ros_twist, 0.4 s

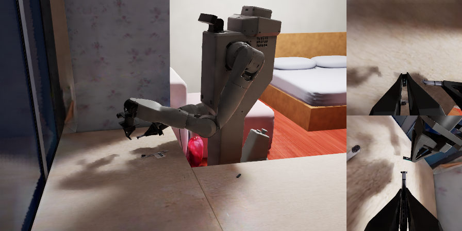R 479 -109 75, 90 -4 -44, 27 -73 63, 11. L 597 -99 92, 7 -31 -95, -93 -36 5, 10. Camera 965 1697 876, -32 -88 -34, -94 34 0

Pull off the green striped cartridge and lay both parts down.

right_twist: {linear: {x: -0.042, y: -0.006, z: -0.024}, angular: {x: 0.41, y: 0.13, z: 0.04}}
right_gripper: {position: 0.000}
left_twist: {linear: {x: -0.075, y: 0.121, z: 0.009}, angular: {x: 0.03, y: -0.03, z: -0.03}}
left_gripper: {position: 0.000}
